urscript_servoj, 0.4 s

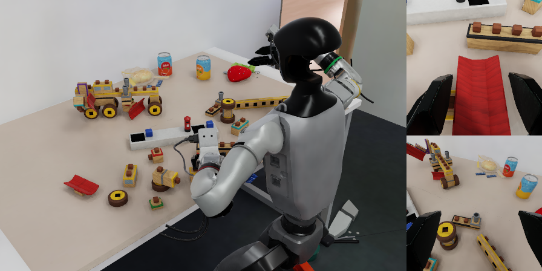R joints -36 -73 -6 0 63 46 26, 381 -231 220, 85 42 -30, 46 -89 4, 82. L joints 24 74 -3 -54 -60 19 12, 216 118 59, 73 -47 -49, -54 -84 1, 58. Camera -525 738 754, 65 -54 -54, -64 -77 -1
servoj([-0.6198, -1.2758, -0.1047, -0.0086, 1.1025, 0.8079, 0.4562]) # right
rq_move(3) # right
servoj([0.4108, 1.2841, -0.0522, -0.9387, -1.0416, 0.3299, 0.2124]) # left
rq_move(77) # left

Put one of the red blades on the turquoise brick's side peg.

rq_move(0) # right
servoj([0.4047, 1.3065, -0.0843, -0.9272, -1.0343, 0.3022, 0.2270]) # left
rq_move(75) # left
